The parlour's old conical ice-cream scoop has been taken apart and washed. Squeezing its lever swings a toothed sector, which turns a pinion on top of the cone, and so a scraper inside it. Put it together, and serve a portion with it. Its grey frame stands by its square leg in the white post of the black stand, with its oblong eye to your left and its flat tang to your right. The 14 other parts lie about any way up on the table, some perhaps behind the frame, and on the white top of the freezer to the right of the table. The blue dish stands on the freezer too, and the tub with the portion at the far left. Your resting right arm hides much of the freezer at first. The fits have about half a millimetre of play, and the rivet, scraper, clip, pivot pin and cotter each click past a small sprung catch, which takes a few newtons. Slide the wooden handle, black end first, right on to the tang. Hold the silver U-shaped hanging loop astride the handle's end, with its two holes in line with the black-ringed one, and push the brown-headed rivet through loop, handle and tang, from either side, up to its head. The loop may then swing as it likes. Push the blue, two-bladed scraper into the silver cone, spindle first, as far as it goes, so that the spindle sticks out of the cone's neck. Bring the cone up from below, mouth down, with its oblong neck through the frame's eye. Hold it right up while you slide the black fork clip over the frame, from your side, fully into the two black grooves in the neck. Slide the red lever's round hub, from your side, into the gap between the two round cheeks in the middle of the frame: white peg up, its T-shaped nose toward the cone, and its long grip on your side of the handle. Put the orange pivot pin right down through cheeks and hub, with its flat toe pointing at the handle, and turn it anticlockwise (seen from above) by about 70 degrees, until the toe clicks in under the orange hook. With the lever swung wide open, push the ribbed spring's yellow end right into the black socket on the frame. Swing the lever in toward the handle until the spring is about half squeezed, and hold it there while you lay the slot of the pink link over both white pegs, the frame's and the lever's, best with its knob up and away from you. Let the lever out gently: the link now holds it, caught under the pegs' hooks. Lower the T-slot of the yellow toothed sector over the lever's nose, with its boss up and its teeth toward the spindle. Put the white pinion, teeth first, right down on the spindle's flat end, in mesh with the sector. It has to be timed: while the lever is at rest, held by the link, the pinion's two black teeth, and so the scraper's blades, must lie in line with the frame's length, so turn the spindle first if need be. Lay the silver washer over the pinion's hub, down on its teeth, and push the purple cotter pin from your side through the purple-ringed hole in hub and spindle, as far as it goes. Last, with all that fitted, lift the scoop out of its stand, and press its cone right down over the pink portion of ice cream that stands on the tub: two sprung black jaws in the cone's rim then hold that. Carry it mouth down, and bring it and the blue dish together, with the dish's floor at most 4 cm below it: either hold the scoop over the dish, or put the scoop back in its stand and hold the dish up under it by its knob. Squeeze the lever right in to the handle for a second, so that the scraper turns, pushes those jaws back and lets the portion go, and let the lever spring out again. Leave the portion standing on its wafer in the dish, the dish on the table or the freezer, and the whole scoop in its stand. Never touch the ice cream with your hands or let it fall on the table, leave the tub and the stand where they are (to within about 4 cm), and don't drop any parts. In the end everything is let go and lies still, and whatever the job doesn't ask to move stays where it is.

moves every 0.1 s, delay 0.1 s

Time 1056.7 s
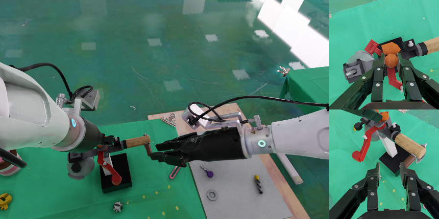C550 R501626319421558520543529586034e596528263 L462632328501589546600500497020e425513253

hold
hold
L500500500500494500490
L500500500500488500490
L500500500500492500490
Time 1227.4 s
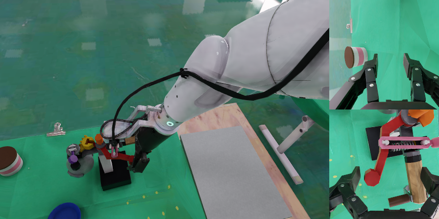C550 R482641325461591516491479597096e544509276 L394665268514563577514576436043e397570147

L504511500502511516500
R502500500 L502510501501510516500
L501509501501510516500
L503510501501511516500
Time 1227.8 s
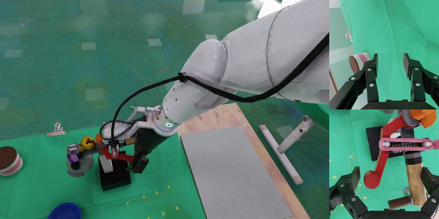C550 R481642325461591516491479597097e545511277 L394670268511564576485577437043e400573147

L504511501501511516500
L504510502502511517500
Re507503501 L505509502501511516500
Re508503501 L505509502501511515500
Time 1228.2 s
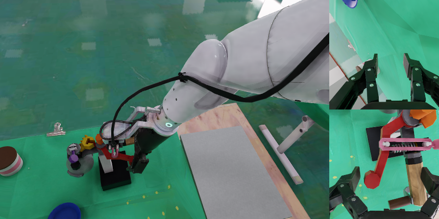C550 R482642325461591516491479597097e545511277 L396674267508565575458571443043e404577147

L504508504501512517500
L505510502501510516500
L506507503501511516500
L507506503501511515500
